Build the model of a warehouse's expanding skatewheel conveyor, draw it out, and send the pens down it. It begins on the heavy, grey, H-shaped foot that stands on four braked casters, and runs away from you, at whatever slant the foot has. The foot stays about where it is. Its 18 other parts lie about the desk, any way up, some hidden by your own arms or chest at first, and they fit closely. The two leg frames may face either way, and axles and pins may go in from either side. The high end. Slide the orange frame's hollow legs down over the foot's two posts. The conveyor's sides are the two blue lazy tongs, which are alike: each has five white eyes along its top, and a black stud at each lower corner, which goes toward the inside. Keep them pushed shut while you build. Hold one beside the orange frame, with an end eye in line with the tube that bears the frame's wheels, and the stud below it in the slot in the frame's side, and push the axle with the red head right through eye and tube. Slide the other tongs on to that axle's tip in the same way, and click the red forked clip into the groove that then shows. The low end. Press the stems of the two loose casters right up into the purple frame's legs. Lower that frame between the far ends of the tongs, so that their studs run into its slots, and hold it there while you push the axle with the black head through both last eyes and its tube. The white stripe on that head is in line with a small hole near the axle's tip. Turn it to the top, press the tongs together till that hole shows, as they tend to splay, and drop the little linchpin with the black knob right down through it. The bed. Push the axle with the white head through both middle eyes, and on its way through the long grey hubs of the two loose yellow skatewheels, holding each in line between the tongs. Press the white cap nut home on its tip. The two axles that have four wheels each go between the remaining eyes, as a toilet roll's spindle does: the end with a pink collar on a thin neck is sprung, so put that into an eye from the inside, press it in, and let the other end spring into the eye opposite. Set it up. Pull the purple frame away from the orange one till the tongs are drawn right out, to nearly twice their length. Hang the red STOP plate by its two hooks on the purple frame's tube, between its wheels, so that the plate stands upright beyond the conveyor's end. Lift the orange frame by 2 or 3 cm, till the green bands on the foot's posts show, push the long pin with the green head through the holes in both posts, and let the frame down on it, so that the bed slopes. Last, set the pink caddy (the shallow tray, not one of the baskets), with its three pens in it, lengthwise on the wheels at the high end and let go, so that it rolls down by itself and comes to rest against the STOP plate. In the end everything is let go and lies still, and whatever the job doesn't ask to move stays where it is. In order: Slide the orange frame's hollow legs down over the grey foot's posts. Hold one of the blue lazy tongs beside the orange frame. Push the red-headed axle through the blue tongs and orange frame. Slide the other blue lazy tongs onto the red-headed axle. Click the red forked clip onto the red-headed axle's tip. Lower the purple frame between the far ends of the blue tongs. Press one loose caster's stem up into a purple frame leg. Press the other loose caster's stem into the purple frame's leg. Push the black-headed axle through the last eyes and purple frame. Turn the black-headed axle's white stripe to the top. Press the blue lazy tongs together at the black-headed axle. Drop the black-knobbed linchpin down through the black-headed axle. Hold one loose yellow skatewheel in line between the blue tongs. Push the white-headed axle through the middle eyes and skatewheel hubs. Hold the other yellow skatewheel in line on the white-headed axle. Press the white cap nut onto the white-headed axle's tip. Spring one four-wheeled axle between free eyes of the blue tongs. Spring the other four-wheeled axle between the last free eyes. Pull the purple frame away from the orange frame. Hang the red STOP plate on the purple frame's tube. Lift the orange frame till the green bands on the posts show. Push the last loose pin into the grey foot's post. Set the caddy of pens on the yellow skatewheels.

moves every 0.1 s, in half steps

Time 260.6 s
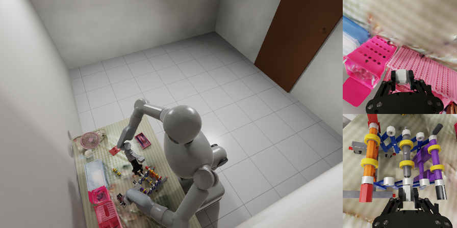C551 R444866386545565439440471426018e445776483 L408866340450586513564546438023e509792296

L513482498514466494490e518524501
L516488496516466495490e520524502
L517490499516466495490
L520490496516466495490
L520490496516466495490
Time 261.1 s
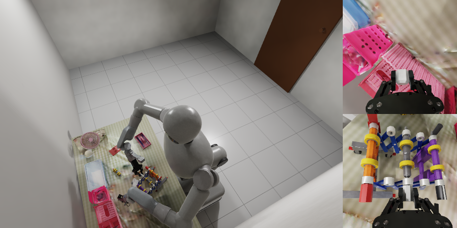C551 R444866386545565439440471426018e445776483 L412863339451587509581549469023e514796296

L525494493517466493490
L526494496517468493490
L527496494517468493490
L528498492519468493490
L530500492519468491490
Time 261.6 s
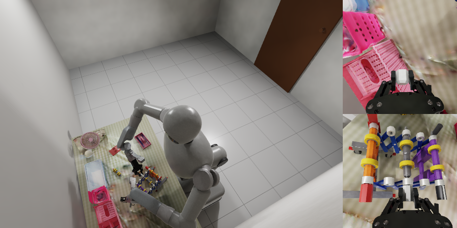C551 R444866386545565439440471425018e445776483 L419862337455589508589545503023e519800295

L532502491519468491490
L534502492521468492490
L536504490521468492490
L538504491521470492490
L538506493524470491490
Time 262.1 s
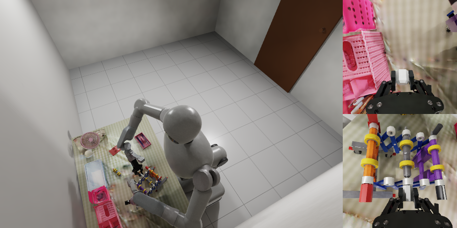C551 R444866386545565439440471425018e445776483 L428863336459590513587534536023e527805295

L538508491524470491490
L538508491524472491490e539512495
L542508492526474489490e543512496
L541506488524474491490
L542508492526474491490
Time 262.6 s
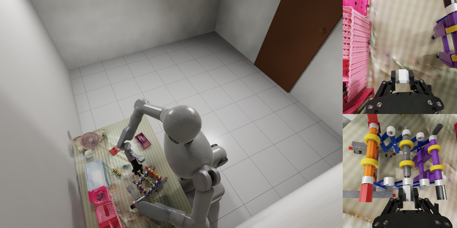C551 R444866386545565439440471425018e445776483 L438864334463590524576515563023e538809295

L544510494528474490490
L544510494528474490490
L544510494530476490490
L544510499530478490490
L545510497530480490490
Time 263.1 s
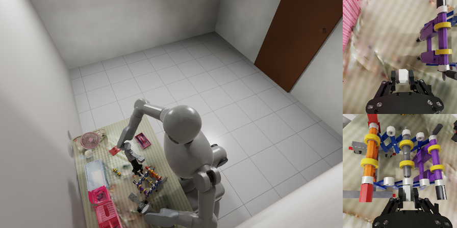C551 R444866386545565439440471425018e445776483 L448866334464584540561489578023e550813298

L547510504533480489490
L547510504533480489490
L545510510534482492490
L545510512534484492490
L545510516534486492490
